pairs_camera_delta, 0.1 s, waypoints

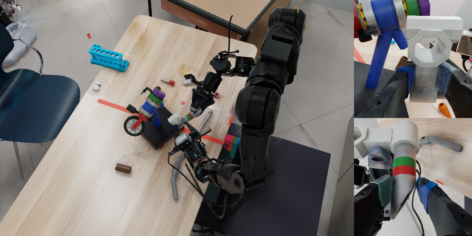R 59 -13 1317, -48 88 0, 34 19 92, 24. L 5 13 1299, -46 -82 34, 82 -54 -20, 20. Camera 1240, 0 -56 -83

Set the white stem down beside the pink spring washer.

R: position x=+0 y=+0 z=+0 rotation rx=-0.1 ry=-0.1 rz=+0.1 grip=-24 | L: position x=+1 y=+0 z=+0 rotation rx=-0.5 ry=+0.1 rz=-0.1 grip=+13
